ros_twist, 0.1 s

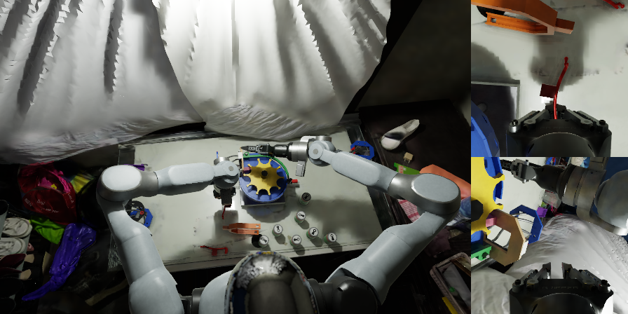R 541 -24 283, 29 91 -28, -31 37 88, 18. L 420 66 49, 3 2 -100, -7 100 1, 6. Camera 14 46 1230, 46 -3 -89, -8 -100 0

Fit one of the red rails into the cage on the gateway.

right_twist: {linear: {x: 0.000, y: 0.000, z: 0.000}, angular: {x: 0.00, y: 0.00, z: 0.00}}
right_gripper: {position: 0.018}
left_twist: {linear: {x: 0.032, y: 0.036, z: 0.094}, angular: {x: -0.22, y: 0.01, z: 0.66}}
left_gripper: {position: 0.000}
